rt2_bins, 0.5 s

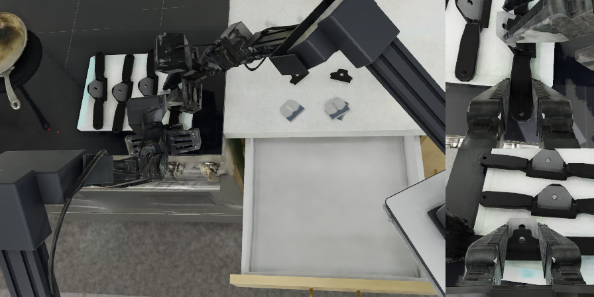R 516 45 46, 31 72 -62, 93 -37 3, 34. L 447 63 28, 67 -28 -69, -38 -92 0, 24. Camera 2 3 850, 39 -2 -92, -42 -90 -16

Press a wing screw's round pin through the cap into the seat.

0 125 117 138 125 129 124 115 128 128 128 128 128 128 207
